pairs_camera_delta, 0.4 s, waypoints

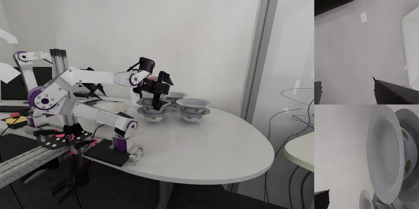R 62 -56 645, 68 16 71, -25 97 2, 89. L -425 -62 999, 47 61 64, 54 -77 34, 39. Camera 348, 0 -96 -27

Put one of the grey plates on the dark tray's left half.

R: position x=+0 y=+0 z=+0 rotation rx=+0.0 ry=+0.0 rz=-0.1 | L: position x=+52 y=-12 z=-43 rotation rx=+4.4 ry=+10.6 rz=-2.6 grip=+1
